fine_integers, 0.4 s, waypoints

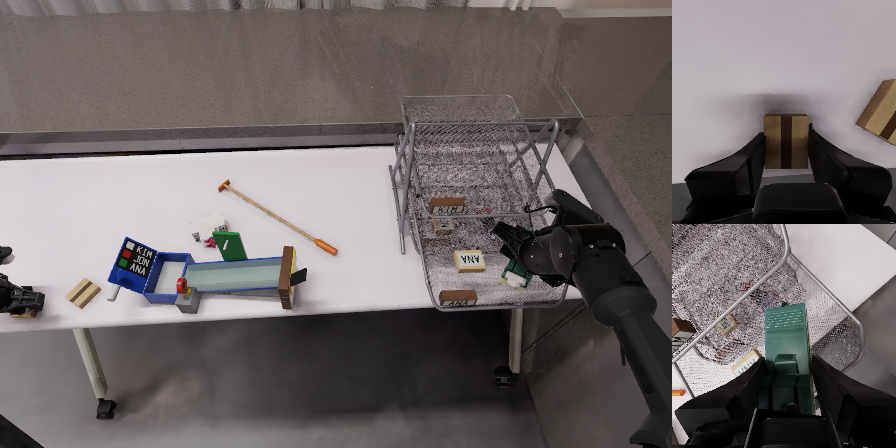R 339 -355 183, 46 -18 -87, -61 -77 -17, 48. L 362 607 14, 24 -1 -97, -5 -100 0, 42. Camera 7 -2 773, 57 -4 -82, -4 -100 1
33918,-35533,18344,28401,-10563,8013,4771,36172,60737,1429,31147,-728,3781,4179

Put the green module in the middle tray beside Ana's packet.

36740,-37049,14085,28057,-9947,7893,3762,36169,60736,1429,31148,-729,3773,3560
